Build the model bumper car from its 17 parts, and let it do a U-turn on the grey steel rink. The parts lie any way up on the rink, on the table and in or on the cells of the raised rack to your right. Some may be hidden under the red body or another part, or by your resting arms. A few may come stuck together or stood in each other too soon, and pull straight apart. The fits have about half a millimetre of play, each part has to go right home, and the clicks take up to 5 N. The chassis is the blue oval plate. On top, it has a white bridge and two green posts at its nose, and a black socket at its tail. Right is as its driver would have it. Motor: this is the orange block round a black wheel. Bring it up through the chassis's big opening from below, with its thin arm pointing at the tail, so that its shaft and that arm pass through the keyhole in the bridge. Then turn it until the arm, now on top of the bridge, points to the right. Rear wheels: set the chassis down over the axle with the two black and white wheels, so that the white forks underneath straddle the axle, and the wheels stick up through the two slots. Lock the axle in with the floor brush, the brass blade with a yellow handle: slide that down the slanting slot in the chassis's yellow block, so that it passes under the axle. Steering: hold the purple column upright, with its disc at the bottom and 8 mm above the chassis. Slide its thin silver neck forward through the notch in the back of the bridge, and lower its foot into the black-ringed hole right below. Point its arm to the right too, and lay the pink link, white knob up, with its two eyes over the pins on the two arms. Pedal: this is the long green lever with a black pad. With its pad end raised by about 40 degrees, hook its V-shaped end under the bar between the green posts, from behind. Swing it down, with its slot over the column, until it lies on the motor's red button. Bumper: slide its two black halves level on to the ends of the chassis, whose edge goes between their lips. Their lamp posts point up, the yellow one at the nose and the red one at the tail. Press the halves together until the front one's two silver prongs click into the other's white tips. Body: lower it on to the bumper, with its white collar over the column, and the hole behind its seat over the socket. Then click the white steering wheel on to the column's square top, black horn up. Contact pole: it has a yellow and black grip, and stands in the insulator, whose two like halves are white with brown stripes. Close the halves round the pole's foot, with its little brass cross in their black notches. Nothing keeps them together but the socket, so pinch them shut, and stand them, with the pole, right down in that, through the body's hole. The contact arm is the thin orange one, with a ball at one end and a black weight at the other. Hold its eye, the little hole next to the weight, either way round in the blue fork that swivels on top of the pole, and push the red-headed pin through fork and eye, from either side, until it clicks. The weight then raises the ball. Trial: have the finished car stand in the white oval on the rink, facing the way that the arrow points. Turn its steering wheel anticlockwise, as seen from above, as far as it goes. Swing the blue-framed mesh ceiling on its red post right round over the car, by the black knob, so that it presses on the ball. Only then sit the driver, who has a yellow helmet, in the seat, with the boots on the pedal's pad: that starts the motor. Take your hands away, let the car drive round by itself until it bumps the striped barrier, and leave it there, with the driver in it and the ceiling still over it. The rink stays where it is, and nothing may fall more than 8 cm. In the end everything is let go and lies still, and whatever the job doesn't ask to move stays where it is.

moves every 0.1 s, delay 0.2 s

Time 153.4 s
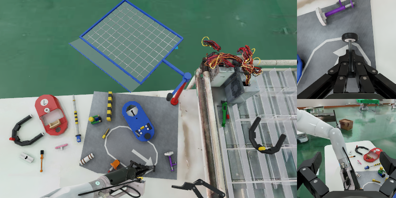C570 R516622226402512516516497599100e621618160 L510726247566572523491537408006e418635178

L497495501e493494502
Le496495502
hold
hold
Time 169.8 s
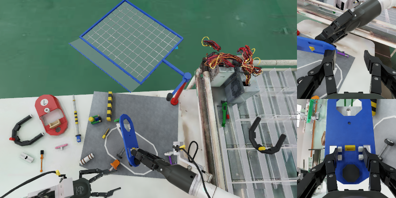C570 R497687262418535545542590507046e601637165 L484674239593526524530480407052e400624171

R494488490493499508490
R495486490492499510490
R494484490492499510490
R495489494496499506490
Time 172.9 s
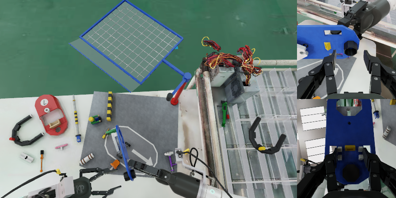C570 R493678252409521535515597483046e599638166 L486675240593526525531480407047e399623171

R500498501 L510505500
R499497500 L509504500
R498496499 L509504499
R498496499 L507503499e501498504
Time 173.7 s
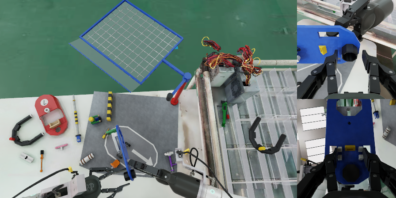C570 R493678252409521535515597483046e599638166 L491677241593526525531479407045e400624171

R499496500 L503501500499501500460
R499496500 L502501499499501500460
R498497499 L502500499500500500467
R498498499 L502501499500500500472
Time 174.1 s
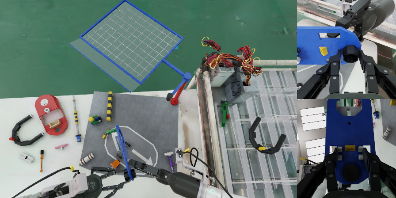C570 R493678252409521535515597483046e599638166 L492677241593527524530479407029e400624171

R498498499 L501501498500500499472
R498498499 L501501499500500499472
R498497499
R498497499
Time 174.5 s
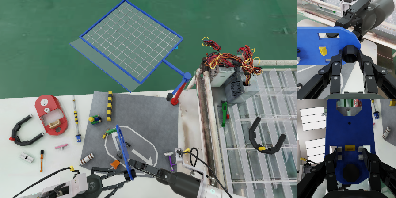C570 R493678252409521535516597483046e599638166 L492677241593526525530479407029e401625171

R498497499
R499497499
R498497499
R498497499
R498497499
R498496499
R498496499
R498497499
R498497499
R498497499
R498496499
R498496499500499501516
R498497499500499501516
R498497499501500501514
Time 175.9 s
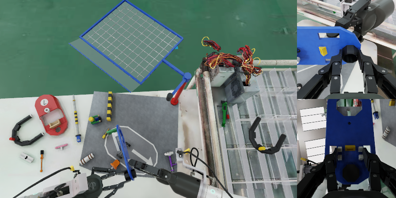C570 R494678252409521535515597482046e599638166 L492677241593526525530479407029e401625171

R499500500500500500505
hold
hold
hold
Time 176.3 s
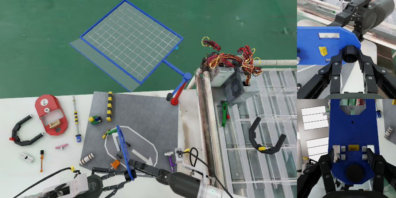C570 R493676252408520535514597483060e599638166 L493678241593526525530479407029e401625171

R506500497
R513499495
R512499497
R510499497
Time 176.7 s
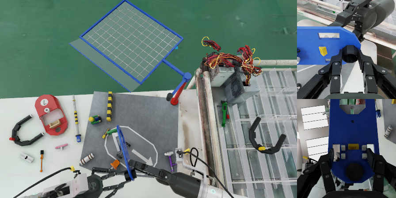C570 R495676251408520534515597483060e599638166 L493678241593526525530479407029e401625171

R510498496
R511498497
R509498498
R508498498
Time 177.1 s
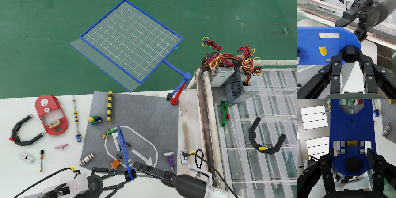C570 R498676250408520535515597483060e602637165 L493677241593526525530479407029e401625171

R508498498
R508499498
R507499498
R504500499
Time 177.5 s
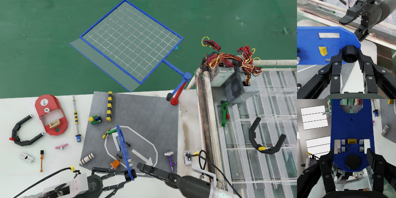C570 R501675249408520534515597483060e603636164 L493677241593526525530479407029e401625171

R502500500
hold
hold
hold
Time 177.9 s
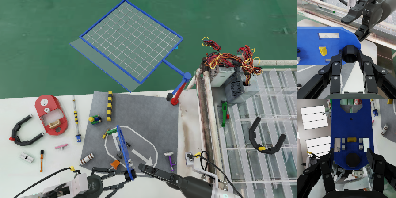C570 R502675248408520535515597483060e604636163 L493677241593526525530479407029e399623171

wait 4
L489507495496501507490
L479515490493502514490
L471519490494502519490
L471520490494502519490
L470520490494502518490
L470520490494502518490
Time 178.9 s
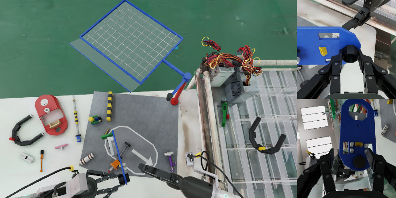C570 R502675248408520535515597483060e604636163 L484683236586548518532476409029e393614170

L471520490494502518490
L471518491494502518490
L471518491494502518490
L471519490494502518490
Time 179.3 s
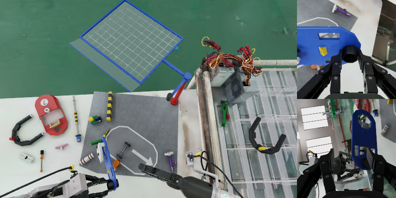C570 R502675248408520535515597483060e604636163 L473691232572569510537474411029e389605172

L472519489494502518490
L473518490494502518490
L474517490494503518490
L473518491495503518490
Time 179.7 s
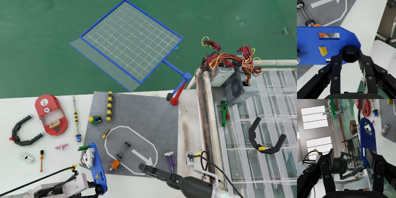C570 R502675248408520535515597483060e604636163 L461698227552585501542475413029e390598178

L473518490495502518490
L473518490494502518490
L474517491494502518490
L474517492495502518490
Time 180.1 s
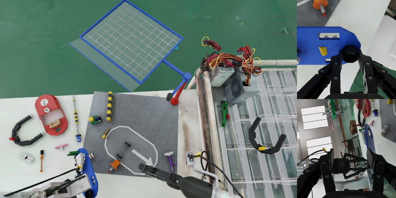C570 R502675248408520535515597483060e604636163 L450705222529595492546479414029e395595187

L473517491495503518490
L474517490494503518490
L474517491495502518490e531495527
L473517491495502518490e533495526
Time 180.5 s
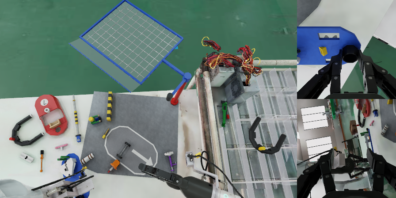C570 R502675248408520535515597483060e604636163 L439712217503599483550484415029e405595197

L475516493496501516490
L480514495496501514490
L485510496497501510490
L493512499499501505490
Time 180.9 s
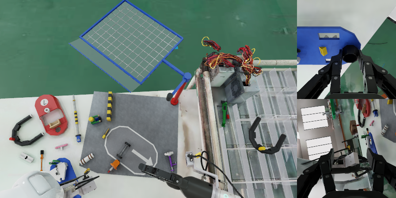C570 R502675248408520535515597483060e604636163 L429718213481595477552490415029e416595205

L495513500e511500505
L496513500500501502490e510498505
L499509503
L501509503
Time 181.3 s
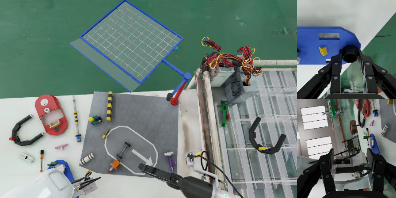C570 R502675248408520535515597483060e604636163 L426722212476594476551491415029e422597207

L499507501
L498506501
L498507503
L498509502
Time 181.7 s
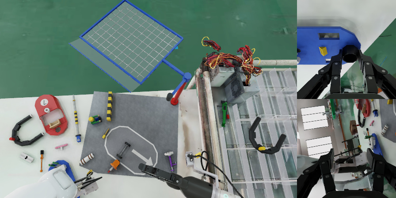C570 R502675248408520535515597483060e604636163 L427724212476594476551491415029e423598208

L498506503e506500503
L499503503e506498503
L500502503
L500502502
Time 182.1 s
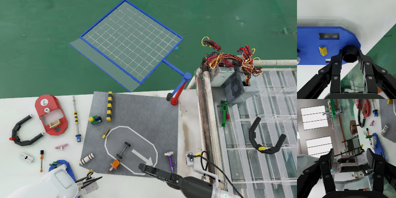C570 R502675248408520535515597483060e604636163 L427726212476594476551491415029e424599208

L500502502
L500501503
L500501503
L500502502
L500502502
L500502503
L500501503
L500501503
L500502502
L500502502
L500502503500500501514
L500501503501500501514
L500501502501500500512
L499501501
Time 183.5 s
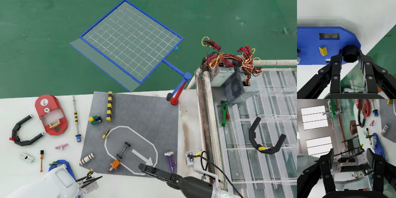C570 R502675248408520535515597483060e604636163 L427726212475594476552492415038e425598208

L498501503
L499501503
L499501503
L501495504
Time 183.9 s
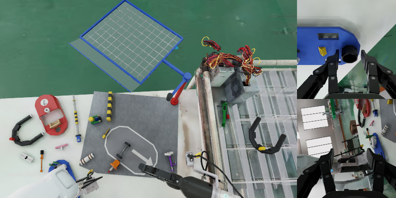C570 R502675248408520535515597483060e604636163 L427726212475594476552491415041e425597208

L503488506
L506479508
L508473508
L518482516504498498500
L526495522508496495500
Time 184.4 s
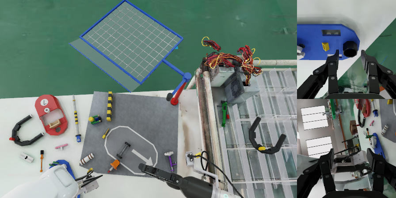C570 R502675248408520535515597483060e604636163 L428719214475594476552492415041e424594209

L525501521508496494500
L523500523508495494509
L526499525509494494509e494492499
L524499523508496494507e495494499
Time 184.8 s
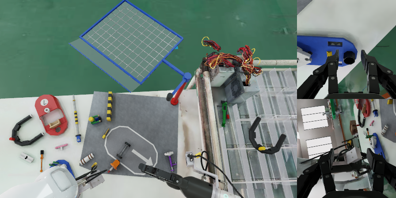C570 R502675248408520535515597483060e604636163 L439717221484597484557496418043e423590209

L523500522508496494508
L525500524508494493506
L524500522508495494500
L524500522508495494506
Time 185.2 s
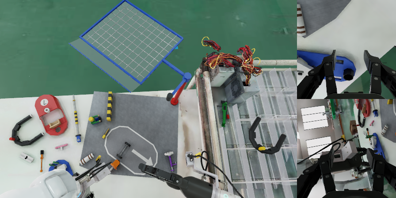C570 R502675248408520535515597483060e604636163 L450717230494600494563499423054e421589208

L527500523508495493505
L524499522507495493500
L520500518506496494500
L517501517505496495500
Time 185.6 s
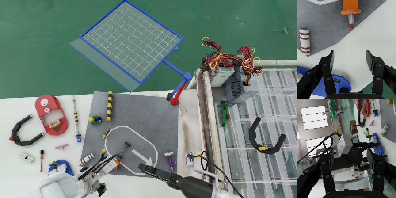C570 R502675248408520535515597483060e604636163 L460716238504600504569500428059e419589207

L516501515505497495500
L513500513504498496500
L510500510503498497500
L507500508502499498500
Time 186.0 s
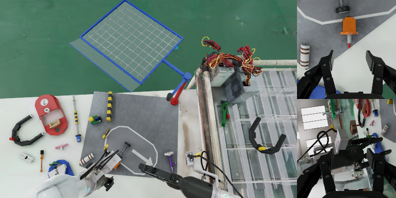C570 R502675248408520535515597483060e604636163 L467716243510599510572499431059e417591207

L504504505502500499500
L503506505
L503507505502499499500
L504507506e500511498
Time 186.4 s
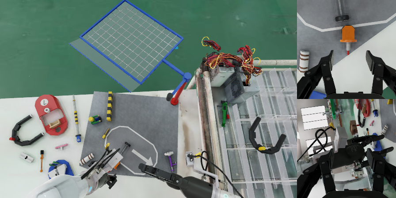C570 R502675248408520535515597483060e604636163 L469717245512599512574499432059e417592206

L503507504
L501506504
L501503503
L501501503
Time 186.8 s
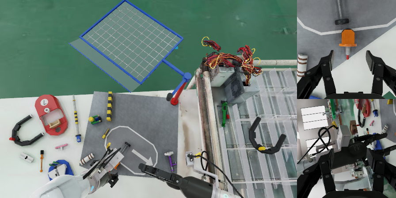C570 R502675248408520535515597483060e604636163 L470719246513598513574499433059e417595206

L501501503
L501501503
L502501502
L501500502
L501500502
L501501502
L501501502
L501500502
L501500502
L501501502
L501501502
L502510505502500499492
L503519508502501498492
L502522506501500498494
L502520505
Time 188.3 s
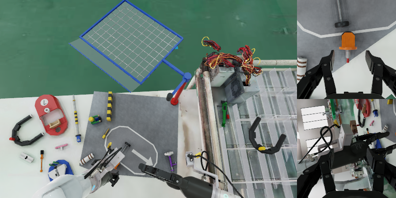C570 R502675248408520535515597483060e604636163 L471723247514598514573499432053e418597205

L503513503
L502508503
L501505503
L501506502
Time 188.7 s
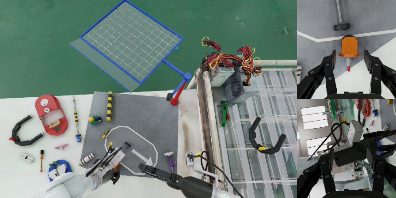C570 R502675248408520535515597483060e604636163 L471728248515598514574498433052e419601205

L500504502501501500460
L500502502500501500460
L499501502500501501460
L499501501500500501463
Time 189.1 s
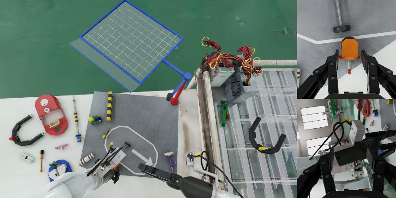C570 R502675248408520535515597483060e604636163 L472729249516598514573498432038e420602205

L500501501501500500463
L499502501501500500463
L499496501
L499490501
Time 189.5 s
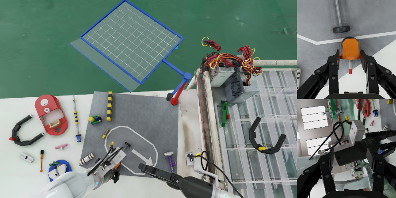C570 R502675248408520535515597483060e604636163 L472729249516598514574498432038e420601205

L498480501500500501490
L498473500499500501490
L500481502
L500494502
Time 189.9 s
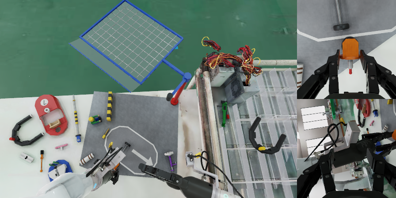C570 R502675248408520535515597483060e604636163 L472722248515598513574498432038e419598205

L499501500
hold
hold
L498501501
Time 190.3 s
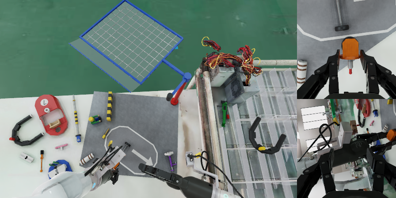C570 R502675248408520535515597483060e603636163 L472720248515598513574498432038e417596205

L498501501
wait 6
R492507489503496498500 L500494496500504497490
R484514478505491496500 L500489492501508494490
R477518471504489495500 L500486490501508493490
R485509483502493497500 L501491494500505496490
R485509482503493497500 L502490494500505495490
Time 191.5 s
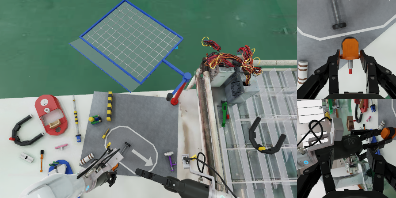C570 R497680242407523528521597489060e602637165 L471717246521597513566495425038e412595202

R482513478505490496500 L503487492501508494490
R477517471505488496500 L500485491501508493490
R486510483503493498500 L502491493500504495490
R484508488502495498500 L502488492501506493490
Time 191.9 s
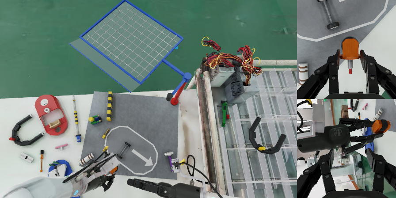C570 R491685234405527518527596498060e599637168 L471713243530595511557492418038e405594198

R478510490502495498500 L503482487502512490490
R482507493501497499500 L499478486503511489490
R493503498 L499477485505510490490
L500479485505509491490
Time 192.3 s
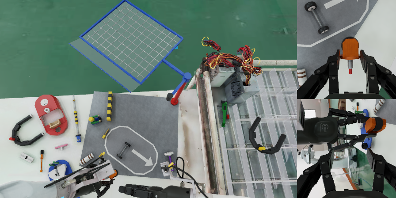C570 R484688230405528513529596502060e596638170 L472706239542590508542489410038e398594190

L501482487504508492490
L501486490503506493490
L500492494502503496490
L501493495501503497490
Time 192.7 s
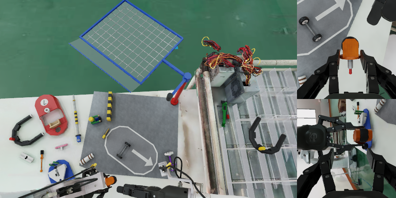C570 R484688231405528513529596502060e595638170 L471699234553584508529492405038e391594182

L502492495502504496490
L501492495502503496490
L500493494501503497490
L502492495501503497490
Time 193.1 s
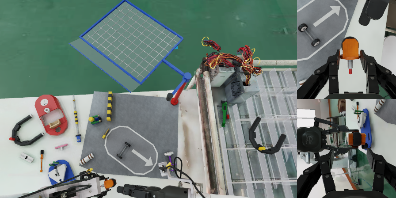C570 R484688231405528513529596502060e595639170 L471697232557582508524493403038e389594179

L502493496502503496490
L501494496501503497490
L500497497
L502497500
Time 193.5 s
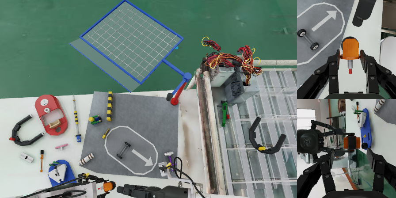C570 R484688230405528513529596502060e595639170 L471695230560579507519494402038e388595177

L502498500
L502498500
L503498500
L503498500
L502498500
L502498500
L502498500
L502498500
L503498500
L502499501
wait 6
